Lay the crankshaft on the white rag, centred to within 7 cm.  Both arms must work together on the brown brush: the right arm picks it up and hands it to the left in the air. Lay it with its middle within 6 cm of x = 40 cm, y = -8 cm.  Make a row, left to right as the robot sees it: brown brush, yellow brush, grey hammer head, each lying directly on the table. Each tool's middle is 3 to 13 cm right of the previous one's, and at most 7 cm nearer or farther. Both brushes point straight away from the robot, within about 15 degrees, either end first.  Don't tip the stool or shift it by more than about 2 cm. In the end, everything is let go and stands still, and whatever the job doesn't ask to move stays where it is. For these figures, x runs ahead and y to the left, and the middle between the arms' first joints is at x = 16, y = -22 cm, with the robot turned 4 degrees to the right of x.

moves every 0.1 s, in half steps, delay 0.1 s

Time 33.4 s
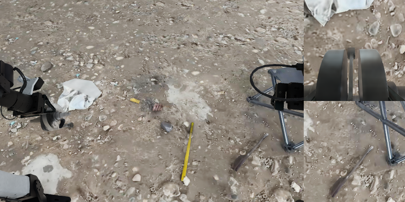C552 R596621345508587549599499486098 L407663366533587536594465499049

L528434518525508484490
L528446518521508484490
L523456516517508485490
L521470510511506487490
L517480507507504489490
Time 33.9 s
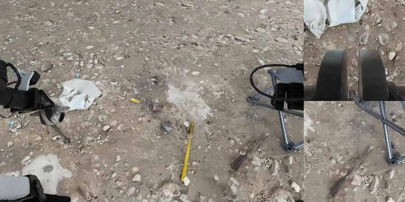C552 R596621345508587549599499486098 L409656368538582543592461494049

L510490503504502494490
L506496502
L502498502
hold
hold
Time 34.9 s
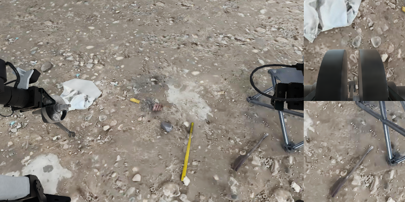C552 R595622345508587549599499486098 L410655368540580544591459492049

R478544480500520500493 L506528578492502501490
R474550474502526500493 L509542590486502499490
R480542476502528502500 L510546569482500499490
R484546475500534502494 L509546567482500501490
R482554477500536502494 L508540572484500503490
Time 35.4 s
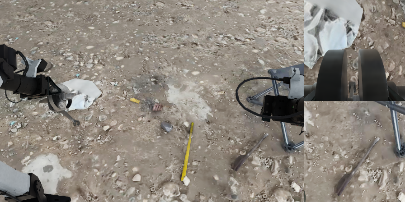C552 R589632341512587547597499477089 L412657384542581542590458491049

R486548479500534500500 L505534564486500505490
R486548477502536500495 L505536566486500505490
R484552475504538500495 L508540570486500505490
R488546477504534500500 L507538560486500505490
R488548477504538500494 L509544557486500505490
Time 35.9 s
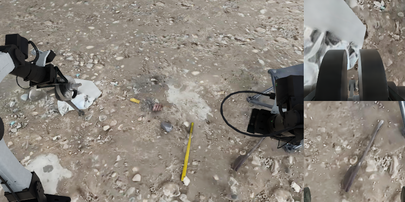C552 R583644335518589543593499463082 L413660400543582538590457491049

R484554477506542500494 L509546559484500505490
R490544481506536500500 L508546546485500507490
R493546483508540499495 L508552546485502507490
R488550481508542497495 L506556544483502507490
R491542483506534498500 L503554536485502509490
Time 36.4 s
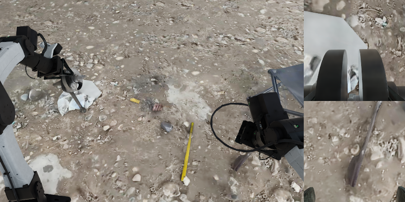C552 R578656331525589538586498449072 L415663412544583535589456491049

R491546485508538497495 L503562532487502509490
R489556485508540497495 L500566526487502511490
R493548487508534499500 L499564518487502511490
R497552492508534499495 L496570504487500511490
R498556494508532497495 L493570493487500511490
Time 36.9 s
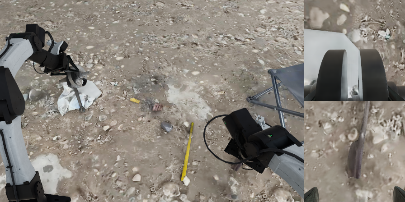C552 R575666327530589535577499436066 L416668420545582534589455492049

R497552492506526498500 L493568489487502513490
R506546500506522498500 L495572484485502511490
R513538507508516497500 L496576480485502511490
R517534509506512496500 L496578478485502511490
R518530505502508494500 L496580474483502511490
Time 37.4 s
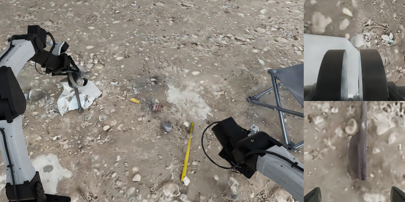C552 R573677327532589533570501429063 L416670422545582536589455491049

R518524505502508494500 L496578470481502512490
R518518505502506494500 L495582468481502512490
R518516505502504494500 L495586468481502512490
R518516505502504494500 L495588466481502512490
R516516505500502494500 L497586466481502512490
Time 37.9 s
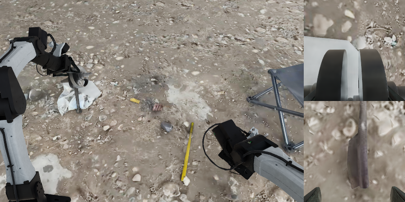C552 R575681328533588533568502427063 L416672423545582537589455491049

R516516505500502494500 L497584466481502512490
R514512501500502494500 L497576468481502512490
R512506499500500494500 L497572468481502512490
R510502499500500494500 L497568468481502512490
R510502501 L497566468483502511490
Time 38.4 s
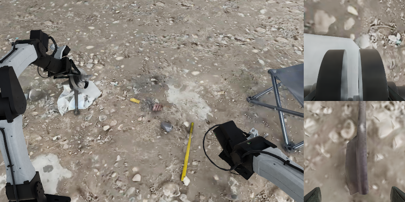C552 R576683328534588533568501427063 L416674423545582536589456491049

R510502501 L498566470483502511490
R510502501 L497566468483502511490
R508500499 L498558470483502509490
R506500500 L496542478487502507490
R504500502 L495526486492500505490
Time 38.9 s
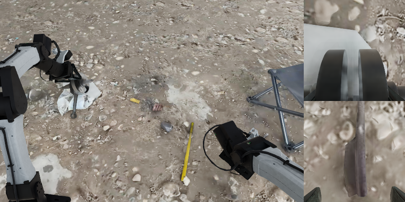C552 R577683329535588533568500427063 L416679420543584532590458491049

L495524486492500505490
L495524486492500503490
L495522486492500503490
L495522488492500503490
L495520488492498503490
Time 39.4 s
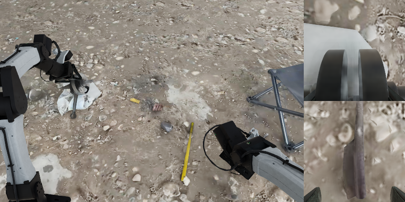C552 R577683329536587533568499427063 L416680420543585532590458491049

L495520490492498503490
L495518490492498503490
L495518490494498502490
L495516492494498502490
L495516492494498502490
L496514494
L496514494
R504506502 L498502502498498502534
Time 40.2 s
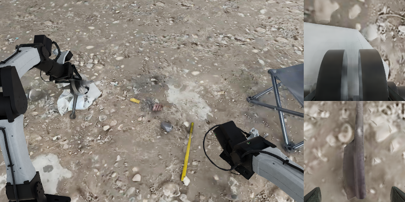C552 R577683329536587533568499427063 L416680420543585532590458491049

R506514505 L501490508500498500534
R511522507 L501490510502498500527
R511528507 L497488516506498504500
R513530507496500500494 L493490517504498506500
R511530507496498500494 L491492517504498506500
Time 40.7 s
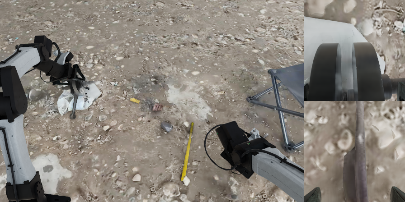C552 R579687331537587533566500425061 L418680418545584529589455491082

R511530507496498500495 L479466512504498506500
R509530507494496502500 L466440507504498506500
R504522502494496502500 L466448507507498507500
R500518500494496502500 L458440507511498507500
R498516502 L452434502507498507500
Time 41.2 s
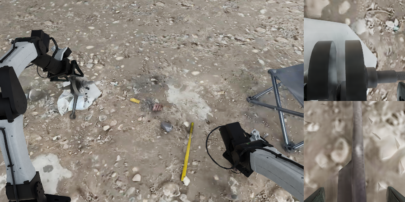C552 R582692333538587532566499425056 L417673417545585528589455491082

R498516504 L448426502509498507500
R498516502 L452430508513498507500
R498512500 L460452505508498505500
R496510500 L466460505508498505500
R496510500 L468464507508500505500
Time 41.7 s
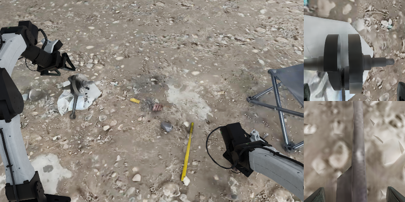C552 R583694334539587532566498425056 L411662416545584529589455491082

R496510500 L468470505506498505500
R496508500 L470472506506498505500
R494508500 L470480504504498506500
R494508500 L472482506504498506500
R494508500 L470486506502498506500
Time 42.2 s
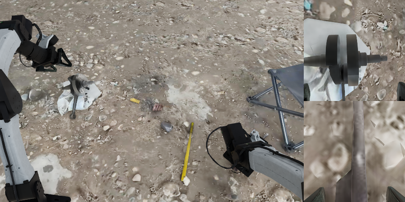C552 R584695334538587532566498425056 L410656416545584531589456490082

R494508500 L470490506
R494506500 L473500508
R494504498 L475512510
R494504498 L479520508
R492504499 L479520510
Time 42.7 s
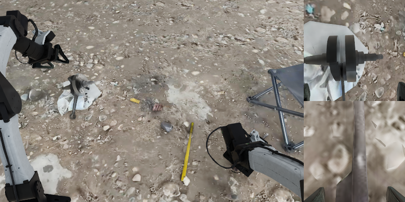C552 R584695335538587532566498425056 L409652415545584532589456490082

R494504498 L479522510
R494504498 L479522510
R494504498 L481522510
R494504498 L484520505
R494502498 L490514503
R494502498 L494504502
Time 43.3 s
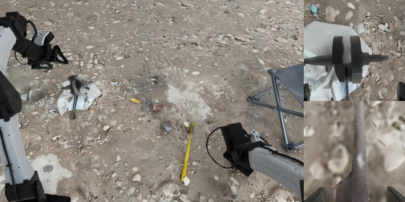C552 R584695335538587532566498425056 L407654416544584531590457491082

R494502498 L496502502
R494502498
R494502498
R494502498
R494504498
